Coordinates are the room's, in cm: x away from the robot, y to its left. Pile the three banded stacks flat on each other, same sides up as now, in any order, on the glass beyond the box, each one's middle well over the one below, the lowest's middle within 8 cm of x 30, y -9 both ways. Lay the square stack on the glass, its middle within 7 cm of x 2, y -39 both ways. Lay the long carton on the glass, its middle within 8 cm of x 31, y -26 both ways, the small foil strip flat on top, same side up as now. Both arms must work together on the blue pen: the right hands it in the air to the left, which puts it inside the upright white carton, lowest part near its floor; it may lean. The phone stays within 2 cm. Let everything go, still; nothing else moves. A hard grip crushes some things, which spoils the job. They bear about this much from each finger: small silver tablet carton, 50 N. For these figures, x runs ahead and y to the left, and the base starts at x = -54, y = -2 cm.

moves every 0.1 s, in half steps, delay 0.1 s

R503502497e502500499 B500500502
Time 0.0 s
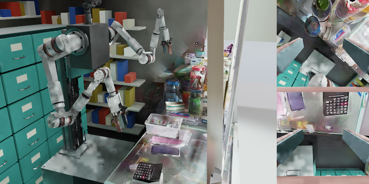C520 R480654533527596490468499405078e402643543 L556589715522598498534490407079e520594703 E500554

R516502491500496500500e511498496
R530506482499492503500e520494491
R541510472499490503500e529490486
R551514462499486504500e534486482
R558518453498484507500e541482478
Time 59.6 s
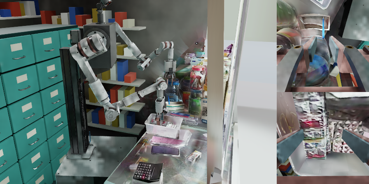C520 R536690615505599513465514407077e457646579 L560650708501600499400501492027e516613769 E500554

R500514500
R498510494
R493502488
R493500484
R495502482
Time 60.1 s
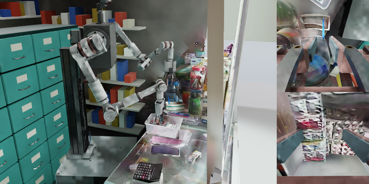C520 R535692614505599513465514407077e456646578 L560650708501600499400501492027e516613769 E500554

R498492492
R500480500
R507486514
R511496524
R509498526
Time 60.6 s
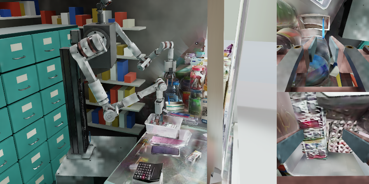C520 R535690613504599513465513407077e456646577 L560650708501600499400501492027e516613769 E500554

R505510512502500498500
R500524502
R496526496496500502500
R496524494490498504500
R498514492494498502500
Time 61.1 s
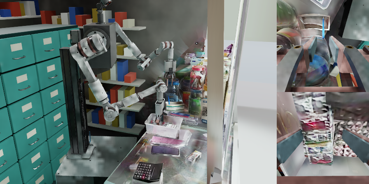C520 R536694615504599512465512407077e456646579 L560650708501600499400501492027e516613769 E500554

R498504490
R495500488
R495502488
R498492494
R500484500
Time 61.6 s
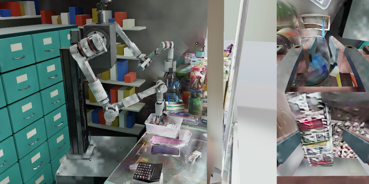C520 R535694614504599510465511407078e456646578 L560650708501600499400501492027e516613769 E500554

R505488512
R509496520
R505506512498500500500
R500514500494500502500
R500512492490490502500
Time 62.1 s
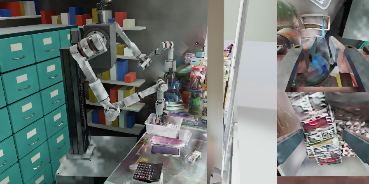C520 R535694614503600508465509407078e458646579 L560650708501600499400501492027e516613769 E500554

R504506490490480502500
R508496496492476502494
R510488502494476500494
R508486510496486500487
R505488512498498500487
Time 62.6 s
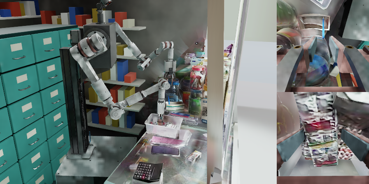C520 R537694614501600502481502402072e462645578 L560650708501600499400501492027e516613769 E500554

R502494508500500500487
R500500502502500500487
R500500500500500500487
R500500500500500500487
R500500500500500500487
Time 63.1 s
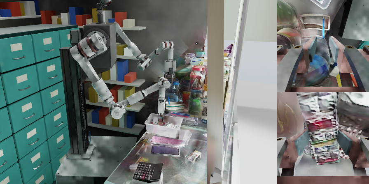C520 R537693615500600502482502402051e464644579 L560650708501600499400501492027e516613769 E500554

R500500500500500500494
R500500500500500500494
R500488500500500500494
R500476500500500500504
R502440500
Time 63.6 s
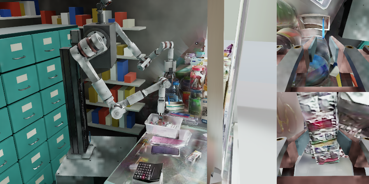C520 R536692615500600501482501402051e465644579 L560650708501600499400501492027e516613769 E500554

R502410500
R504392500
R504388498
R504386498
R504386498
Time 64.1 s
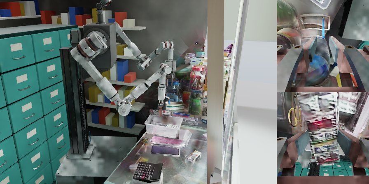C520 R536667614499600501482501402051e475639581 L560650708501600499400501492027e516613769 E500554

R506432500
R506480502
hold
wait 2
R506502498e502498498
R524506493500502500500e510494496
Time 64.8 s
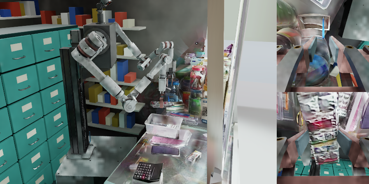C520 R537655614501600502482502402051e483634583 L560650708501600499400501492027e516613769 E500554

R549512486500506500500e520488491
R571518477498508500500e529482487
R587524466498510500500e537476482
R598528458500512500500e543470480
R606530449500514500500e547464478
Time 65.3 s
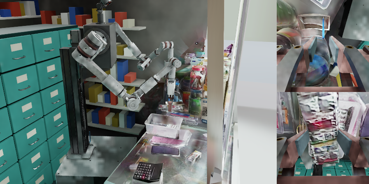C520 R554660609501600501475501403051e490630580 L560650708501600499400501492027e516613769 E500554

R610534441498514500500e551460478
R609536435498514500500e551454476
R601534432500516500500e551452476
R593534430500516500500e547452476
R583534428500514500500e545450476
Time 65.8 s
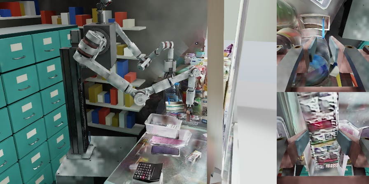C520 R582670593501600500462501407051e502620574 L560650708501600499400501492027e516613769 E500554

R571530433502514500500e541452476
R557526439502512500500e535454478
R546522446500510500500e531458483
R534518456500508500500e525464487
R525512471502506500500e518472491
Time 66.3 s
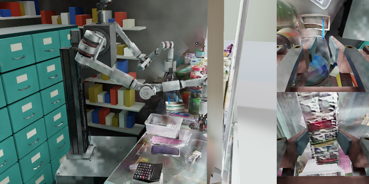C520 R597678578501600501453501412051e510610569 L560650708501600499400501492027e516613769 E500554

R513506483e512482495
R504502494e506492498
hold
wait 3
R502512500
R502524500
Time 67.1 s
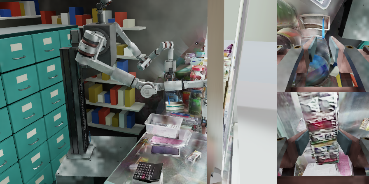C520 R600680574501600502450502413051e512606567 L560650708501600499400501492027e516613769 E500554

R500528502
R500518502
R498518500
R498526500
R500530500
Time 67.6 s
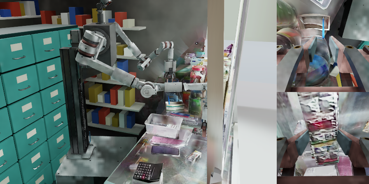C520 R601685573502600502450502414051e512606567 L560650708501600499400501492027e516613769 E500554

R500530502
R500526502500502502500
R498526500
R500526500
R500528502
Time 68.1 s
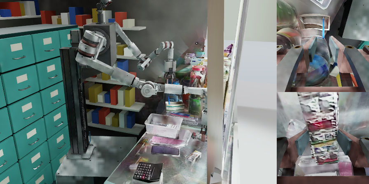C520 R601693574501600502449502414051e513606568 L560650708501600499400501492027e516613769 E500554

R500528502
R500526502
R500518500
R498514500
R500510500
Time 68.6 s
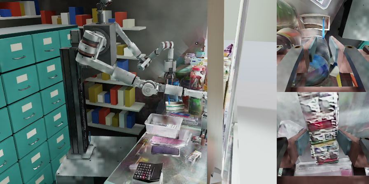C520 R601700574501600502449502414051e514605569 L560650708501600499400501492027e516613769 E500554

R500508500
hold
hold
R500500500498498500514
R500500500498500500511
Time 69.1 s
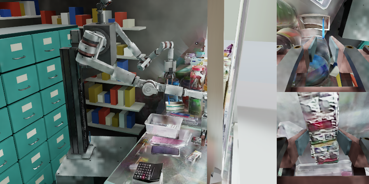C520 R601700574501600502449502414052e514604569 L560650708501600499400501492027e516613769 E500554

R500500502500500500508
hold
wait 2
R500488500
R500476500
R500446500
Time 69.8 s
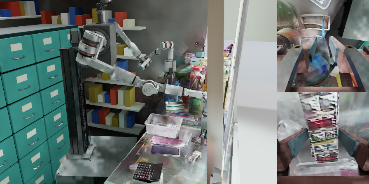C520 R601699574501600501450501414061e514604569 L560650708501600499400501492027e516613769 E500554

R502420500
R504414500e498500510
R502414498e503496512
R502412504
R504412502
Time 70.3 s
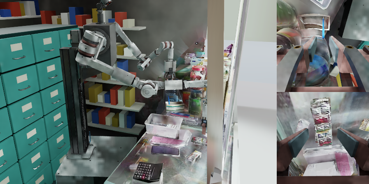C520 R600678573500600501449501414061e513605570 L560650708501600499400501492027e516613769 E500554

R504448502
R502486500
hold
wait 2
L493510484496504502500e494508496
L473534437484514505500e481524485
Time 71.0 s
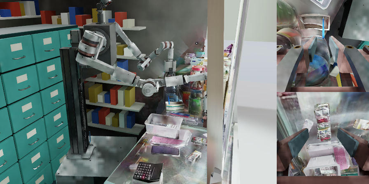C520 R601669574501600501450501414061e515603569 L560650707501600498400501493027e515614769 E500554

L447560378470524509500e465544472
L417572333458532512500e450558458
L396566308448536512500e436564453
L383550301444534512500e428564449
L382530309446526510500e428558447
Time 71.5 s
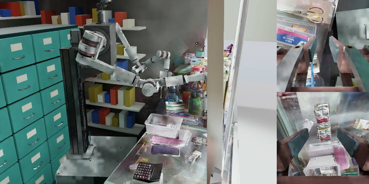C520 R601669574501600501450501414061e515603569 L545663673491595469402496517027e506624762 E500554

L393510334452520508500e432548453
L416498373462514506500e444534462
L449496426476508505500e465520477
L479498473492502502500e486508493
L496500496
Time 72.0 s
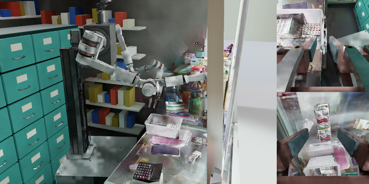C520 R601669574501600501450501414061e515603570 L521666635477575438406500535027e491635751 E500554

hold
hold
hold
L498510494
L495522488
L495524488
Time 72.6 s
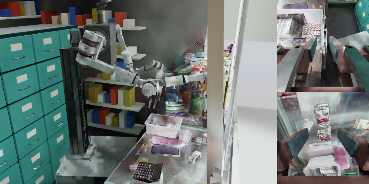C520 R601669574501600501450501414061e515603570 L521668634477575438406500534027e491635751 E500554

L496522490
L496520490
L496520490
L498518490498502500500
L498516492
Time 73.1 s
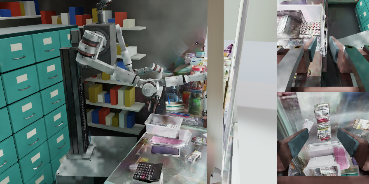C520 R601669574501600501450501414061e515603570 L520673631477575438406500535027e489636749 E500554

L498514492
L498508496
L498506496500500500494
L498508494500500500494
L498510494
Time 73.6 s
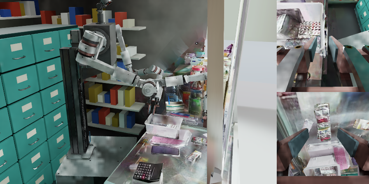C520 R601669574501600501450501414061e515603570 L520676630477574437406500535024e488637748 E500554

L498510494
L498508494
L498506494
L498506496
L498506496
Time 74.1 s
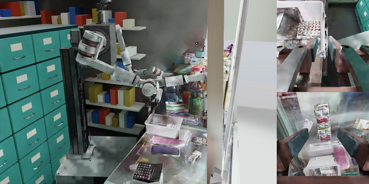C520 R601669574501600501450501414061e515603570 L519678628477574437406500535022e488637747 E500554

L498506496
L498504496
L498504496
L498506498
L500504498
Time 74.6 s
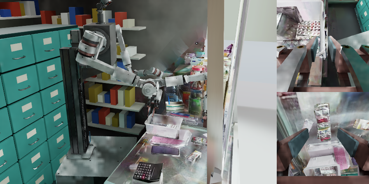C520 R601669574501600501450501414061e515603570 L519679627477574437406500535022e487637747 E500554

L500504498
L498504496
L498504496
L498504498
L500504498
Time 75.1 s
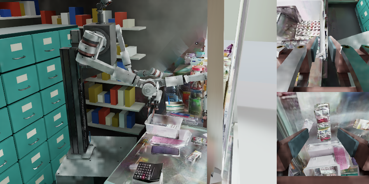C520 R601669574501600501450501414061e515603570 L519680626477574437406500535022e487637746 E500554

L500504496
L500504498
L500502500500500500493
L500502500500500500493
L500500500500500500488
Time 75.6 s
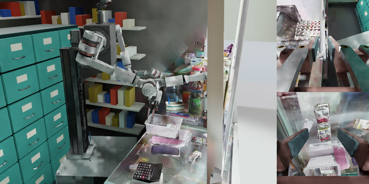C520 R601669574501600501450501414061e515603570 L519681626477574437406500535018e487637746 E500554

L500500500500500500490
L500502500500500500492
hold
hold
hold
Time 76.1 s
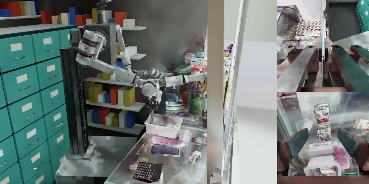C520 R601669574501600501450501414061e514604569 L519681626477574437406501535004e487637746 E500554

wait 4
R498500502500496500500e500502500
R492498504502488500500e494512496
R480496511502476498500e484524491
R467494521502462498500e473538487
R451498528502448498500e467546483
R438498541504438498500e459554482
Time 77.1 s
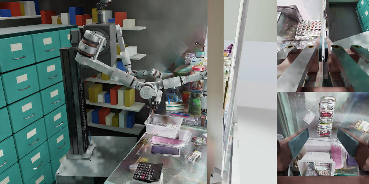C520 R596668578502600504471504404061e510609568 L519681626477574437406501535004e487637746 E500554

R418502550502428498500e451556478
R400504560502420500500e447558476
R381510565502416502500e443556476
R367512566504414504500e441554479
R357516562504412506500e441550478
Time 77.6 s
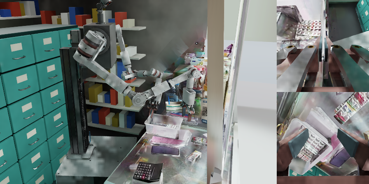C520 R570668594497600508542508410061e498623562 L519681626477574437406501535004e487637746 E500554

R356514554504416506500e443542478
R364514544504426506500e449536480
R379512531502438508500e457528486
R407508520502452506500e468520489
R444506512502472504500e480512493
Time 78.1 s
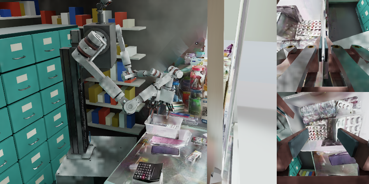C520 R536670606487599507589515457061e485632558 L519681626477574437406501535004e487637746 E500554

R478504503500490502500e492504498
R496500500
hold
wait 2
R500512502500498500494
R504524504500498500494
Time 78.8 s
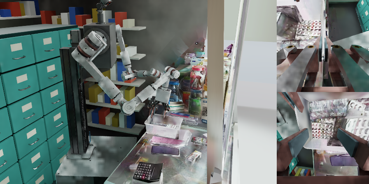C520 R532671607485599506592516465060e483634557 L519681626477574437406501535004e487637746 E500554

R504528504
R504520502
R502522502500500500494
R502526502500500500494
R500528502
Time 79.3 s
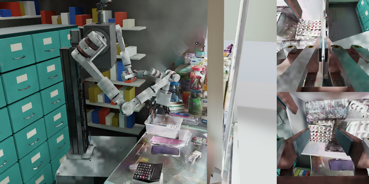C520 R533677608485599506592516465052e481634557 L519681626477574437406501535004e487637746 E500554

R502528502
R502528502
R500528502
R498528502
R498528500
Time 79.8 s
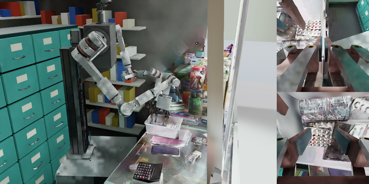C520 R534684609485599506592516465050e479636557 L519681626477574437406501535004e487637746 E500554

R498530500
R496522500
R494518500
R496522500
R494522502
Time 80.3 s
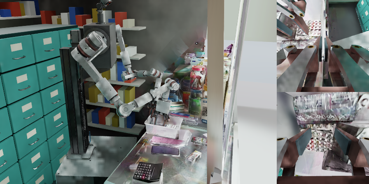C520 R533691609485599506592516465050e477637557 L519681626477574437406501535004e487637746 E500554

R494518502
R494512502
R494508502
R492504502
R488502505
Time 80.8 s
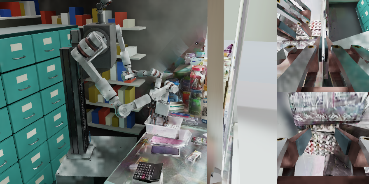C520 R532694609485599506592516465050e475638557 L519681626477574437406501535004e487637746 E500554

R486500505
R484500505
R488498505
R492496502
R496490502
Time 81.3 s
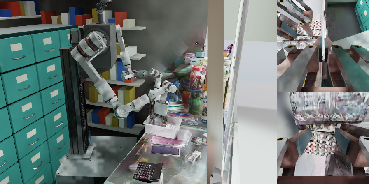C520 R530694609486599505592515464050e473639557 L518681626476574437407501536004e487637746 E500554

R498486502
R496480502502500502500
R492474502502500504500
R490470504502500504500
R486468507502498504500
